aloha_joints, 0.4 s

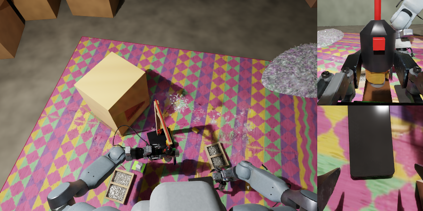R joints -48 25 -36 87 2 3 -38, 240 -278 56, -2 43 -90, 100 7 1, 101. L joints 35 -41 36 -82 -51 -32 52, 368 -1 336, 4 -100 -1, -100 -4 -1, 38. Camera 42 43 1476, 48 0 -88, -3 -100 -2
[0.619, -0.713, 0.628, -1.433, -0.893, -0.550, 0.899, 0.37, -0.840, 0.440, -0.624, 1.514, 0.032, 0.049, -0.666, 0.99]

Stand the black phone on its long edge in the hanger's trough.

[0.619, -0.713, 0.628, -1.433, -0.893, -0.550, 0.899, 0.00, -0.847, 0.440, -0.628, 1.516, 0.027, 0.049, -0.660, 1.00]
